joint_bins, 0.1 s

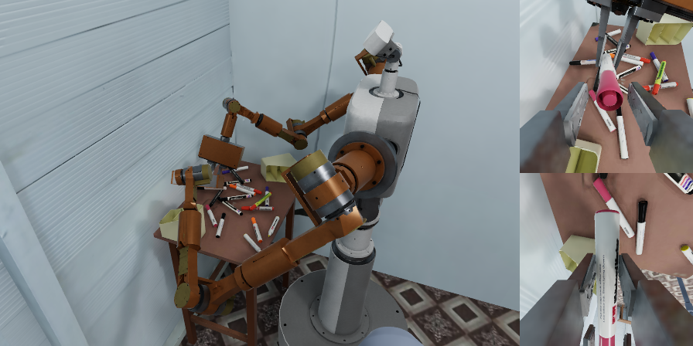R joints 147 -103 -95 -72 28 102 121, 510 12 175, 14 43 -89, -98 -9 -20, 15. L joints 47 76 -53 -100 -60 62 14, 494 87 214, 18 -77 -61, -97 -22 0, 29. Camera -75 994 971, 31 -77 -56, -93 -37 0

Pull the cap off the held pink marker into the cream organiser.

128 128 128 128 128 128 128 0 128 127 128 127 128 128 128 0
